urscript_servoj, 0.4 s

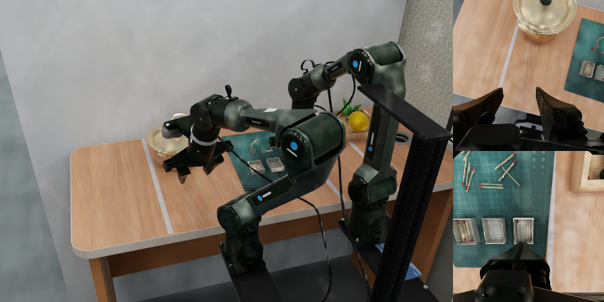R joints 13 95 -50 -1 50 18, 262 -90 32, 1 1 -100, -5 -100 -1, 0. L joints 26 51 -29 -6 52 13, 168 219 112, 37 10 -92, 27 -96 0, 60. Camera -690 379 734, 81 -23 -54, -27 -96 0
servoj([0.2297, 1.6545, -0.8661, -0.0246, 0.8748, 0.3065]) # right
rq_move(255) # right
servoj([0.4463, 0.8817, -0.5097, -0.1017, 0.9101, 0.2306]) # left
rq_move(102) # left

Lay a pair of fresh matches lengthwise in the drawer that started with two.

servoj([0.2401, 1.6460, -0.9074, -0.0286, 0.9262, 0.2642]) # right
rq_move(219) # right
rq_move(101) # left
